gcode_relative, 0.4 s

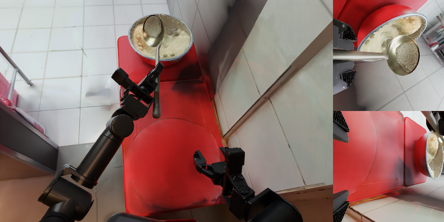R 377 -232 184, 80 10 -59, 12 -99 -1, 82. L 725 -41 225, 90 -36 -25, 3 -53 85, 20. Camera 154 4 931, 45 -10 -89, -5 -100 8

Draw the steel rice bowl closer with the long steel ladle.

T2 G91 G1 X-3.3 Y4.4 Z-39.9 A-0.2 B0.2 C-1.2 S0.0
